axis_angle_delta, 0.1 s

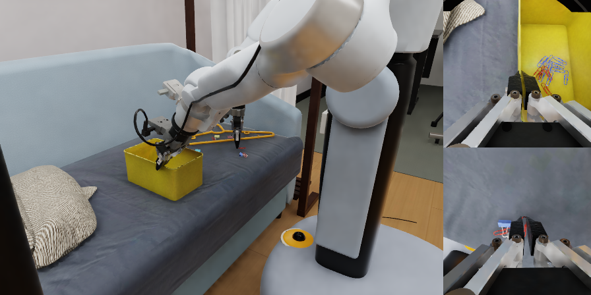R 419 -66 25, -1 0 -100, 48 -88 0, 6. L 430 307 88, 59 -1 -81, -2 -100 0, 3. Camera -156 846 484, 53 -75 -40, -82 -58 0

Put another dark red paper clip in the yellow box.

right position: 0.3 0.2 3.8; rotation: 0.43 -0.75 0.50 0.5; gripper: 0.0
left position: 0.0 0.0 0.0; gripper: 0.0
